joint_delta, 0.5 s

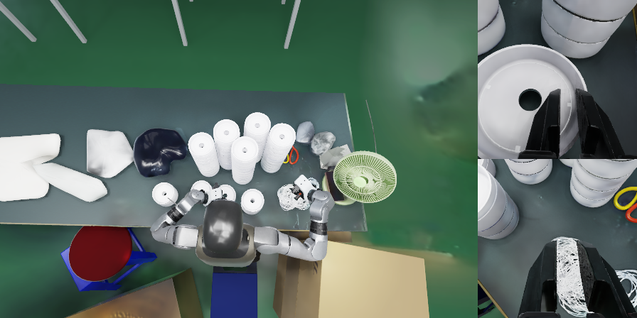R joints 14 -68 -41 -15 27 44 76, 216 -278 170, 45 49 -75, 72 -69 -2, 16. L joints -14 48 -29 -30 -21 39 -49, 170 18 51, 1 -80 -60, -97 -14 18, 12. Camera -19 -33 1155, 35 -1 -94, 2 -100 1

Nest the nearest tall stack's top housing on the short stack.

R500500500500500500500501 L467520555421439600494514
